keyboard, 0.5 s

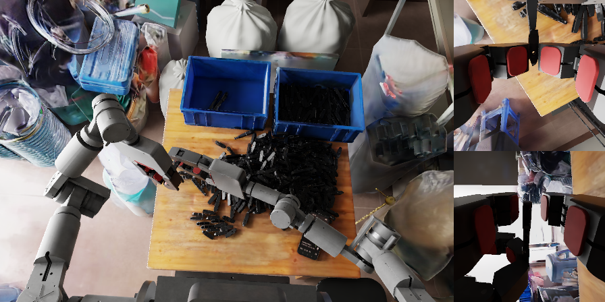R -192 1169 499, -88 17 44, 15 99 -7, 48. L -216 1167 402, 18 98 -10, 83 -21 -51, 2. Camera 1291, 0 91 41, 100 0 0

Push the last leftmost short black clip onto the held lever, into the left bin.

R> d20 r5 s15 z58 L> w1 x2
